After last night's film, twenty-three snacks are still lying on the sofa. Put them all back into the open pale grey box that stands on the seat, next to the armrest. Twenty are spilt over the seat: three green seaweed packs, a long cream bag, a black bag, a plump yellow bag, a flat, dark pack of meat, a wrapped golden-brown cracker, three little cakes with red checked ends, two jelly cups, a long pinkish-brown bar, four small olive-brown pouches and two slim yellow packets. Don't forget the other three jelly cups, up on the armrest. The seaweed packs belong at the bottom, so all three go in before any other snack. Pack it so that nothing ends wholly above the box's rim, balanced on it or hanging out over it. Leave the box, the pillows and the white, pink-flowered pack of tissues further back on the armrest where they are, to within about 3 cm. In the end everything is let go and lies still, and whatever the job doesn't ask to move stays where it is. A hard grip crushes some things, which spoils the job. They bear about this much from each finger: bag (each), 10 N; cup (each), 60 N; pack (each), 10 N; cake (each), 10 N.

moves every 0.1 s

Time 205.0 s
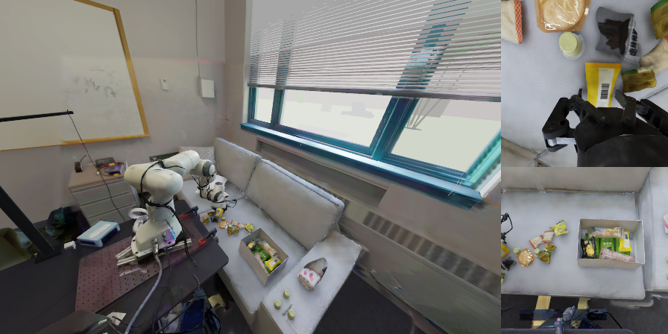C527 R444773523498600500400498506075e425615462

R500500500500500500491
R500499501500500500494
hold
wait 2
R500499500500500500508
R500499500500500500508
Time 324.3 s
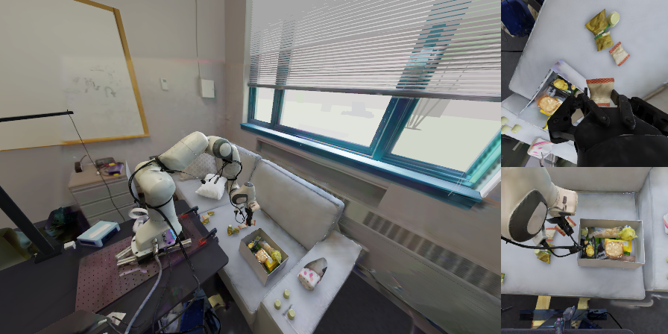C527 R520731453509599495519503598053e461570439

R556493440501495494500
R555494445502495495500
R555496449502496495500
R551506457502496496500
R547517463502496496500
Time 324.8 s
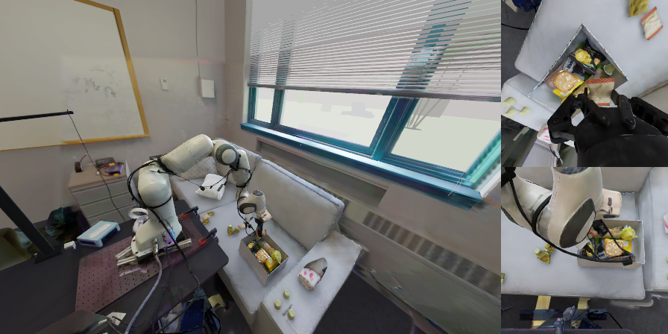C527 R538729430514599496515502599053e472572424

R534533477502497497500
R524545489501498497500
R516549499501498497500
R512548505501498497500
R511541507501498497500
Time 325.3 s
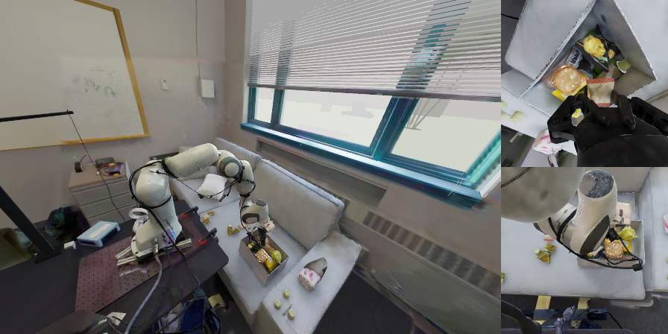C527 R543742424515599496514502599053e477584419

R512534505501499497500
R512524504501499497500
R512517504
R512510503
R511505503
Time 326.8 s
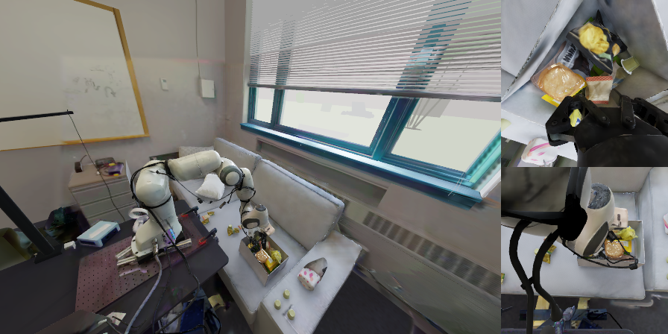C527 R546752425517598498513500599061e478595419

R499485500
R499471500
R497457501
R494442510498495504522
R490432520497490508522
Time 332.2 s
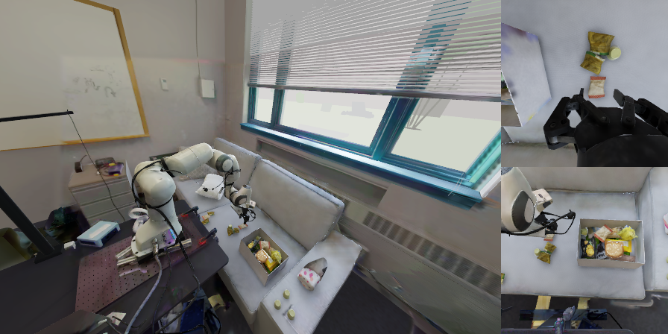C527 R501755480493599492444503583069e460593445

R503539512503503499500
R504527512503503499500
R505518512503503499500
R504513511502504499500
R503510510502504499500
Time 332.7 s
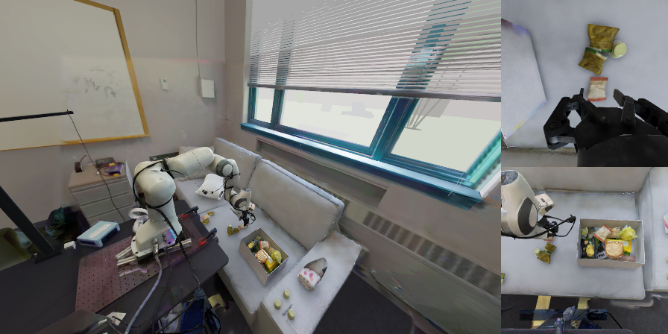C527 R502761481494600493444503583069e459600445

R502510509502504500500
R501510507502503500500
R500508505
R501505502
R501501501
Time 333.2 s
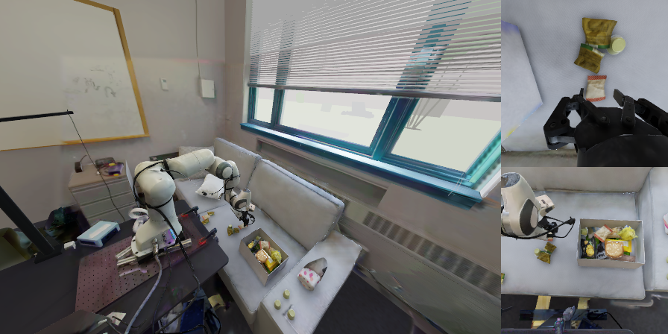C527 R502764483494600495447501585069e460603444

hold
R501497500
R500497500
R499498499
R499498499
R499498498
R499498498
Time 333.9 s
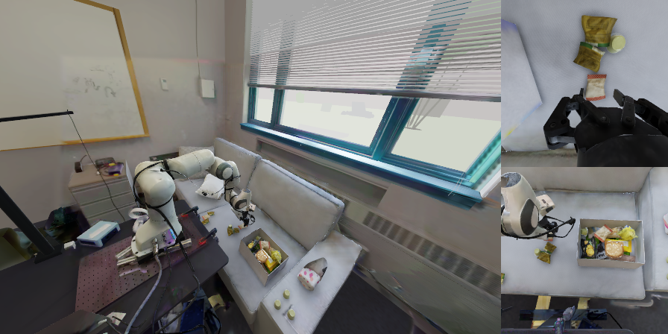C527 R503764484494600495447501585069e460604444

R499498498
R499498498
R499498498
R499498498
R499498498
R499498498
R500498499
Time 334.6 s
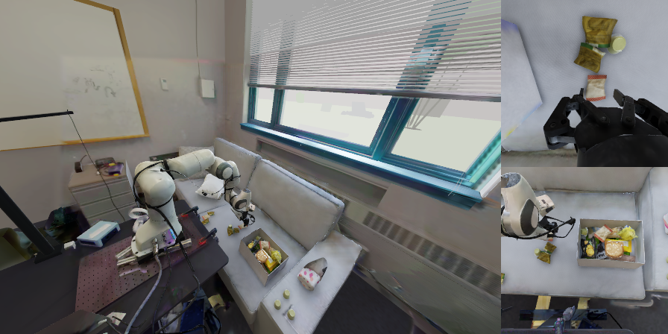C527 R502764483494600495447501585069e460603444

R500498499
hold
hold
hold
hold
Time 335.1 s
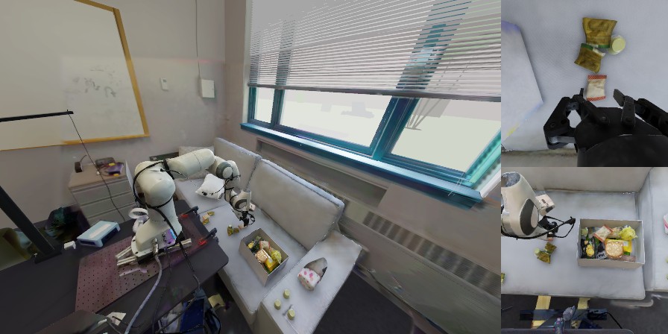C527 R502763483494600495447501585069e460603444

hold
R501503501
R503506501500499500500
R503508501
R503511501
R503514501
R502517501
R503519502
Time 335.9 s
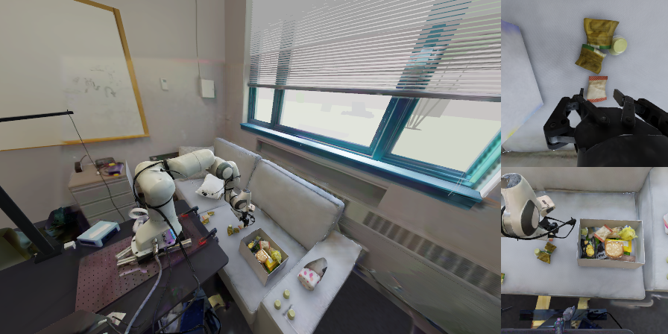C527 R502764482494600495447501585069e460604444

R503519503
R504518504
R504517504
R504517504
R504518504
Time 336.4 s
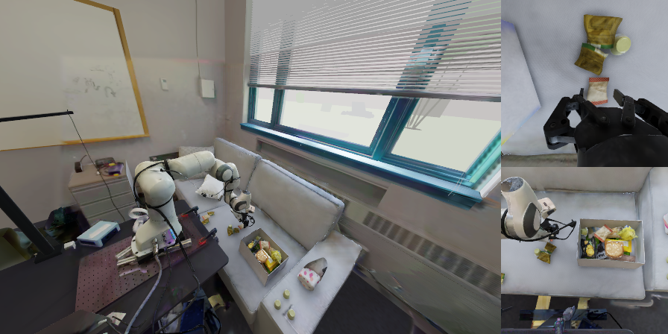C527 R502767482494600495447501585069e460607443

R503518503
R503519503
R503518503
R504517503
R504514503
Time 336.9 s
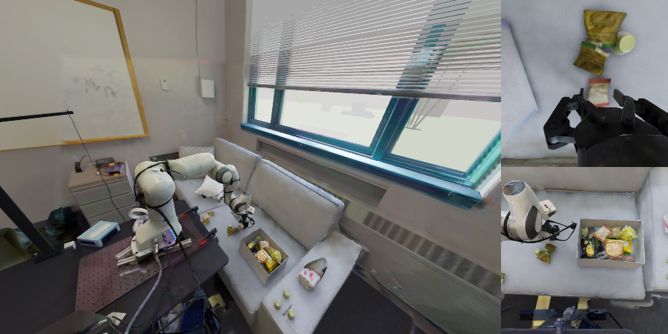C527 R502770482494600495447501585069e459610443

R504512503
R503510503
R503509503
R503509503
R502509503
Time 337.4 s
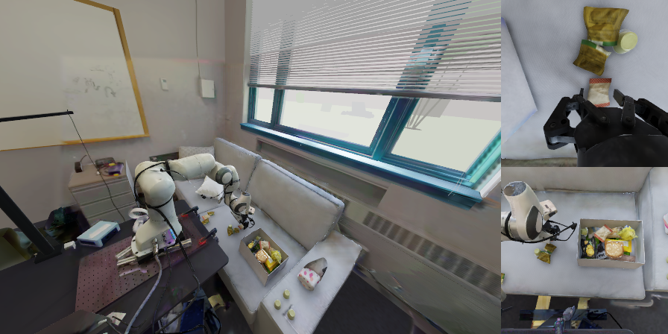C527 R502771482494600495447501585069e459611443

R502508503
R503505503
R503502503
R502500502
R501499501
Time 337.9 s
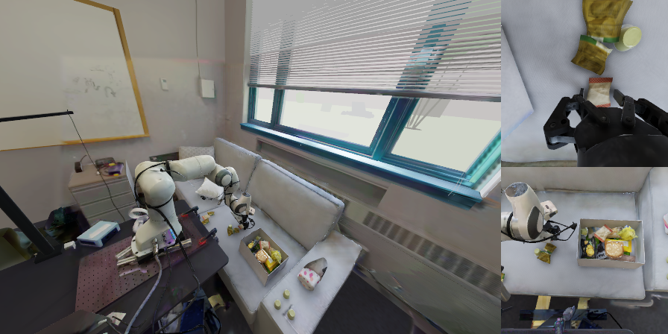C527 R503774483494600495446501584069e459614442

hold
R500498499
R499499498
R499499498
R499499498
R499499498
R499499498
R499499498
R499499499
R499499499
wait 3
R500498500
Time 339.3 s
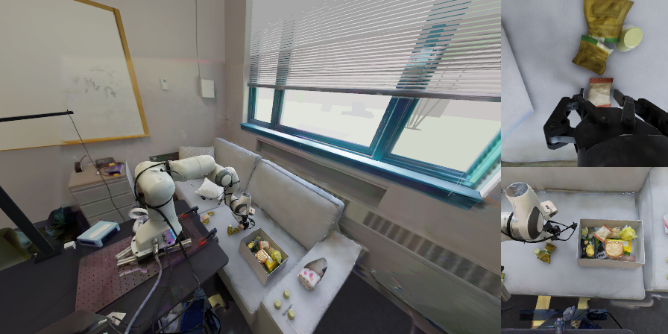C527 R503774483494600495446501584069e459614442

R500498500500500500487
R500498500500500500487
R500498501500500500490
R500498501
hold
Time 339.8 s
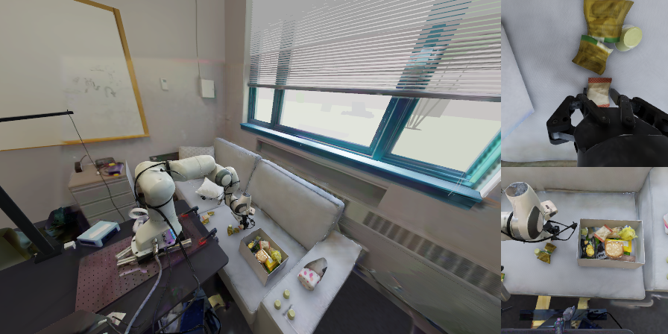C527 R503773483494600495446501584056e459614442

hold
R500499500500500500505
R500500500500500500505
R500500500500500500496
R500500500500500500494
hold
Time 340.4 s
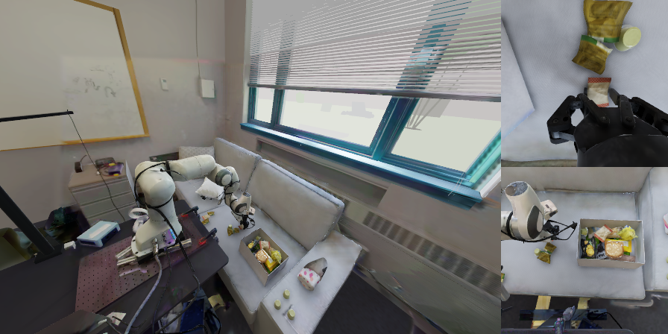C527 R503773483494600495446501584055e459613442

hold
hold
hold
R500501500500500500505
R500500500500500500505
R500501500500500500496
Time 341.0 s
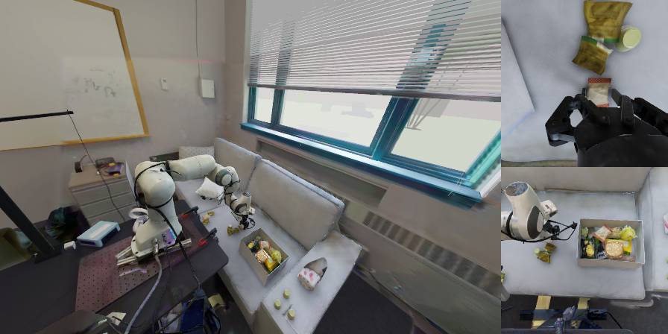C527 R503773483494600495446501584061e459613442

R500501500500500500494
hold
hold
hold
hold
R500501500500500500508
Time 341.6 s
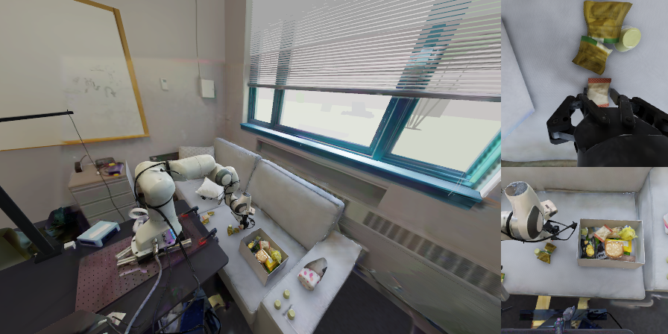C527 R503773483494600495446501584056e459613442

R500501500500500500508
R500501500500500500496
R500501500500500500491
R500501500500500500494
hold
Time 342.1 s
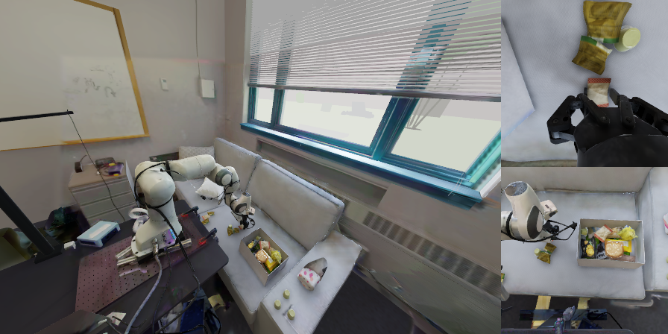C527 R503773483494600495446501584054e459613442

hold
hold
R500501500500500500508
R500501500500500500508
R500501500500500500496
R501500501500500500491
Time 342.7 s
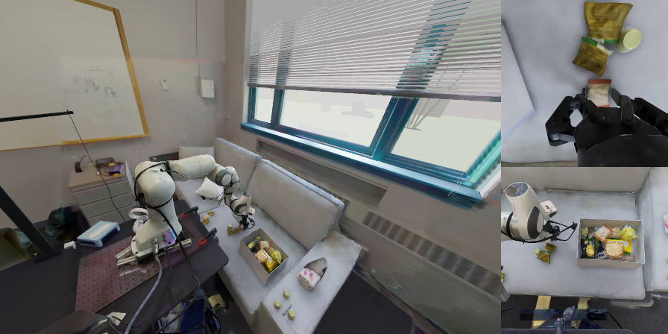C527 R502773482494600495446501584057e459614442

R501499502500500500494
R501499501
hold
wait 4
R501500501500500500508
R501500501500500500508
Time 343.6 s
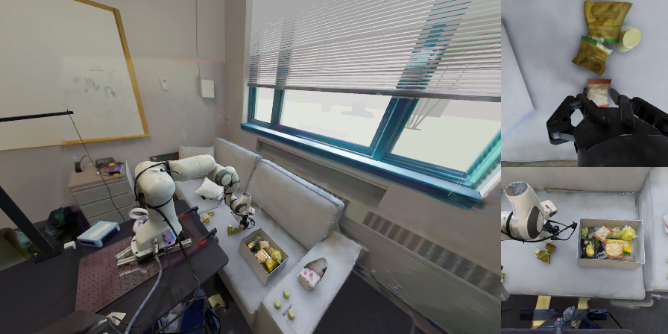C527 R503773483494600495446501584059e459614442

R500500500500500500496
R500500500500500500491
R500501500500500500494
R499501499
hold
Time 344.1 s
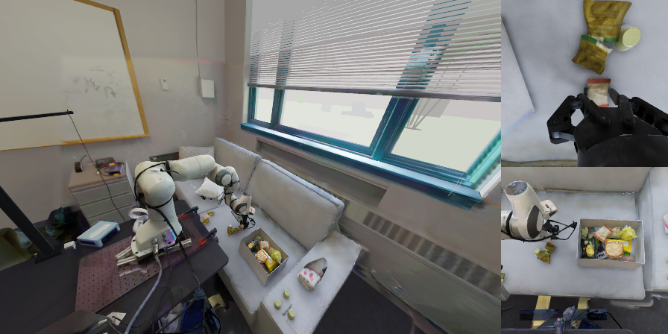C527 R503773483494600495446501584054e459614442

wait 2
R499501499500500500508
R499501499500500500508
R499501499500500500496
R500500500500500499491
R501499501500500499494
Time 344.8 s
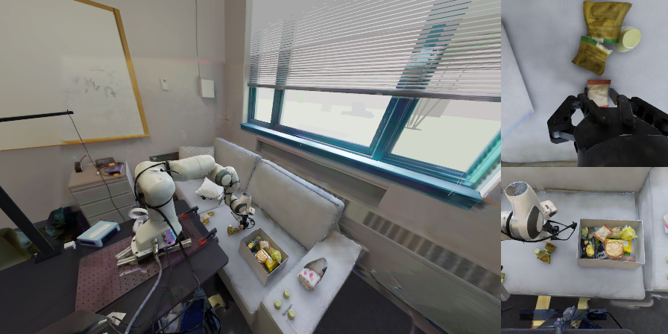C527 R502773483494600495446501584053e459614442

hold
hold
hold
R501499501500500499508
R500500501500500499508
R500499501500500500496
